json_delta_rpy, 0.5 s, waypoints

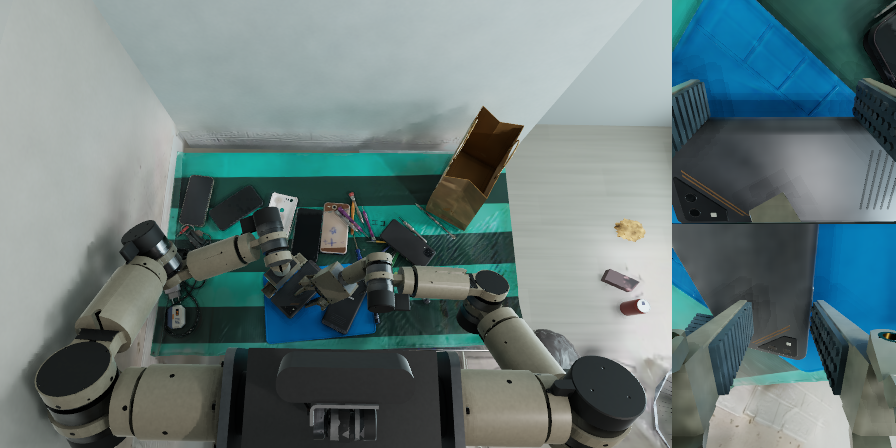R 229 93 48, -16 57 -81, -69 -65 -32, 34. L 285 149 26, 5 5 -100, 73 -68 0, 76. Camera 72 13 1226, 30 0 -95, 2 -100 1

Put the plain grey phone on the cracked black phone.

{"right": {"position": {"x": 30.8, "y": -4.2, "z": 3.3}, "rotation": {"roll": -1.1, "pitch": -5.3, "yaw": 5.2}, "grip": 0.39}, "left": {"position": {"x": 23.2, "y": 0.5, "z": 1.1}, "rotation": {"roll": -0.4, "pitch": 0.8, "yaw": 6.8}}}
